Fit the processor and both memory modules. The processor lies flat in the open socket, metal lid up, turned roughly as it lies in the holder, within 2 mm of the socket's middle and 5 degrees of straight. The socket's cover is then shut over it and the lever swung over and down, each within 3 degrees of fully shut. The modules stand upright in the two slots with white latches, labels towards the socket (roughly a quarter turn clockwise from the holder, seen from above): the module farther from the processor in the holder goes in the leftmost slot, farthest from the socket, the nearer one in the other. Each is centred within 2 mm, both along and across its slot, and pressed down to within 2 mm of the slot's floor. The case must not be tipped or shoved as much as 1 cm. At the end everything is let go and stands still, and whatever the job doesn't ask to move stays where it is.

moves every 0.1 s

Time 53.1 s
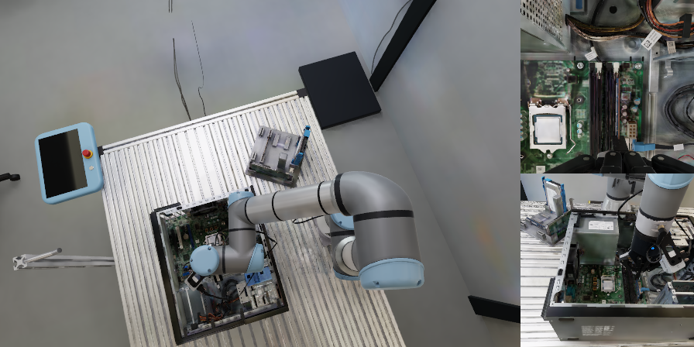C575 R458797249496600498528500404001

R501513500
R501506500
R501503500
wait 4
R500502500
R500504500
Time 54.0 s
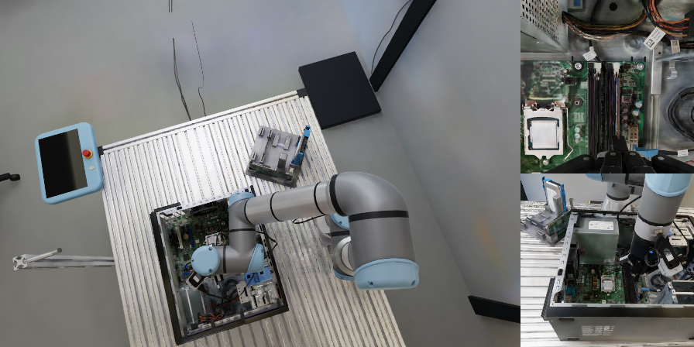C575 R458799249496600498528500404001

R500505500
R500505500
R500504500
R501503500
R501503500
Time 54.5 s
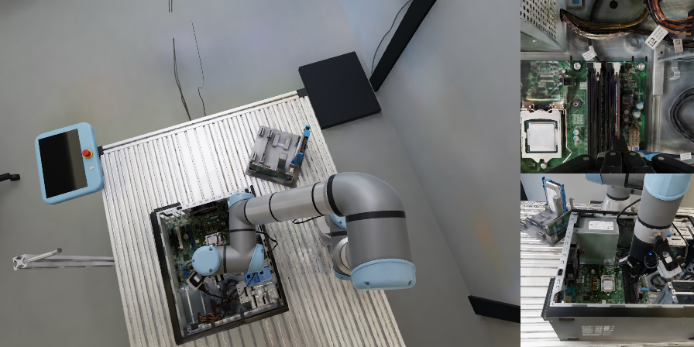C575 R459801249496600498528500404001

R502502501
R502503501
R502502501
R502503500
R501502500
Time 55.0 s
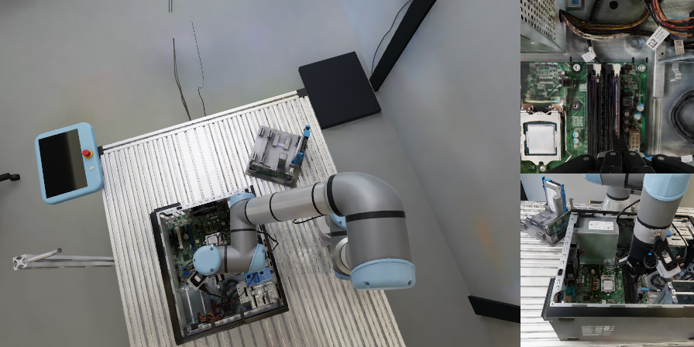C575 R459802249496600498528500404001

R500502500501500499499
hold
R500502500501500498499
R500502500500500498499
R499502500501500497499
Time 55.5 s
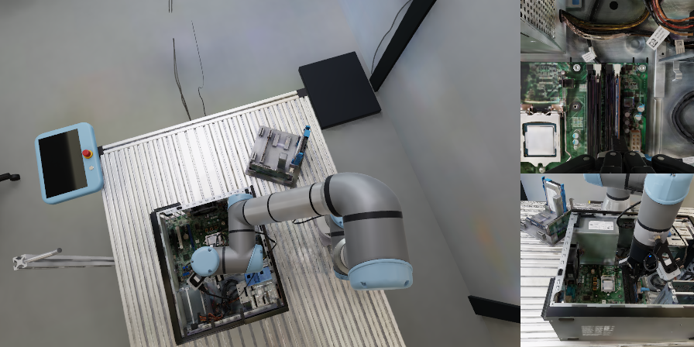C575 R459802249498600499528500404001

R499502500
R499502500
hold
R499501500
R499501500
hold
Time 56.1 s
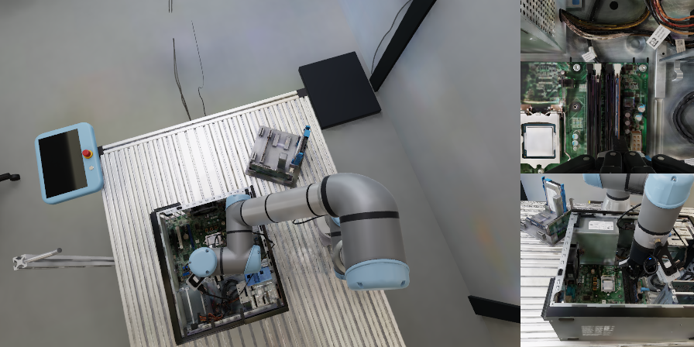C575 R459803249499600500528500404001

hold
hold
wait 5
R500500500500500499514
hold
R500500500500500499505
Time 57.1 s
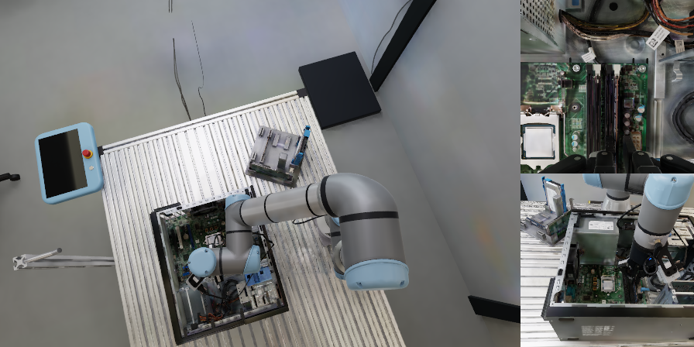C575 R459803249500600500528500404014

R499500500500500500493
R499500500500500500493
hold
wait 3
R500492500
R500485500
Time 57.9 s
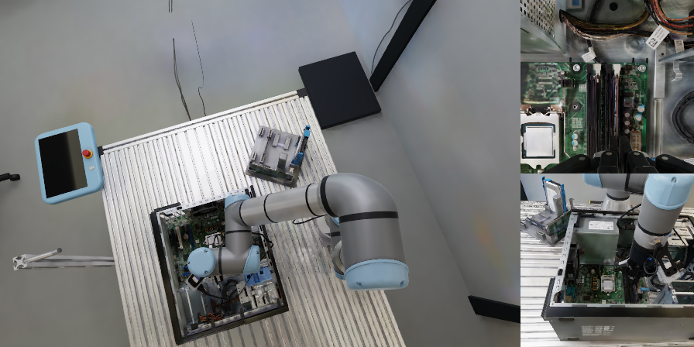C575 R459802249501600500528500404007

R499471500
R499463500
R499446500
R500437500
R502428507500499501500
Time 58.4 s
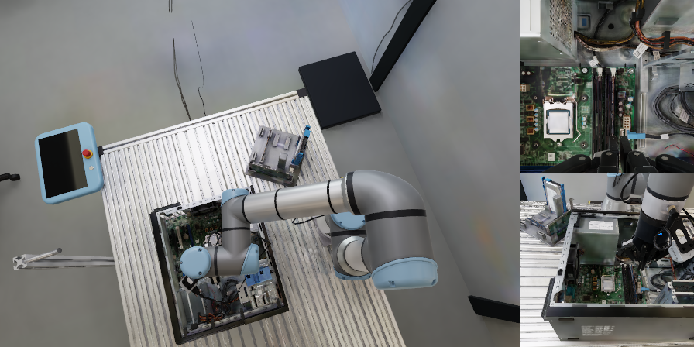C575 R459781249501600500528500404007

R505427513500497501500
R513440535500492501500
R520455551500487500500
R526479567500483500513
R528491569500482500513
